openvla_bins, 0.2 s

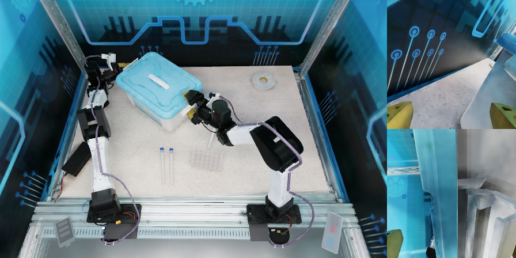R -30 -110 972, -76 -50 41, 8 55 83, 89. L -310 -306 1155, 83 -47 29, 50 41 -76, 65. Camera 953, 0 -50 -87

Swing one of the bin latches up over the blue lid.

128 128 128 128 128 128 245 128 122 120 128 127 128 181
